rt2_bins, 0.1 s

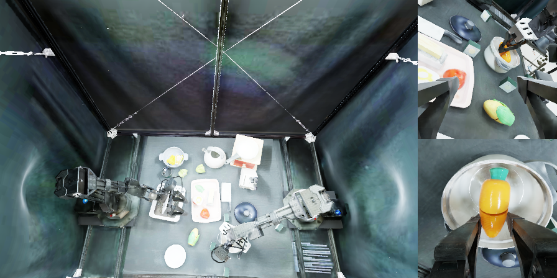R -141 -111 55, -2 -9 -100, 67 73 -8, 28. L -20 121 136, -22 -91 -34, -81 -2 59, 64. Camera -227 52 1259, 45 -3 -89, 1 -100 3

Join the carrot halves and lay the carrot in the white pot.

0 128 128 128 128 128 129 107 128 128 128 128 128 128 0
